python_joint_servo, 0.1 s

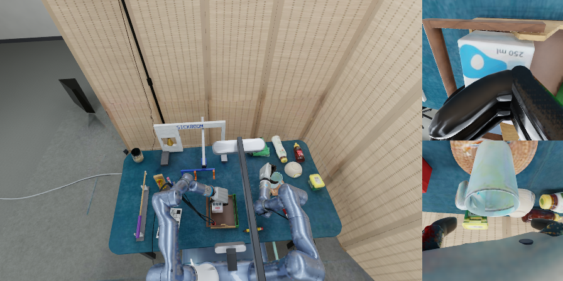R joints 78 -88 -3 -86 9 82 -93, 507 -318 149, 10 -67 -74, 99 16 -1, 88, tips -10 75 135, -22 149 146, -25 79 89, -39 79 74, -58 82 68. L joints -89 -87 16 -51 136 51 -46, 379 41 74, -25 26 -93, -3 -97 -26, 64, tips 6 85 132, 23 139 146, 24 77 86, 39 75 74, 56 75 66. Camera -57 62 1249, 62 -1 -79, -5 -100 -3
right.servo_j([1.358, -1.540, -0.051, -1.505, 0.153, 1.431, -1.616])
right.gripper.move(0.088)
right.move_thumb(-0.010, 0.075, 0.135)
right.move_index(-0.022, 0.149, 0.146)
right.move_middle(-0.025, 0.079, 0.089)
right.move_ring(-0.039, 0.079, 0.074)
right.move_little(-0.058, 0.082, 0.068)
left.servo_j([-1.555, -1.522, 0.279, -0.892, 2.371, 0.887, -0.811])
left.gripper.move(0.064)
left.move_thumb(0.006, 0.085, 0.132)
left.move_index(0.023, 0.139, 0.146)
left.move_middle(0.024, 0.077, 0.086)
left.move_ring(0.039, 0.075, 0.074)
left.move_little(0.056, 0.075, 0.066)

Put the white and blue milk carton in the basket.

right.gripper.move(0.093)
right.move_index(-0.022, 0.148, 0.146)
left.servo_j([-1.549, -1.575, 0.297, -0.824, 2.379, 0.903, -0.831])
left.gripper.move(0.048)
left.move_thumb(0.006, 0.084, 0.132)
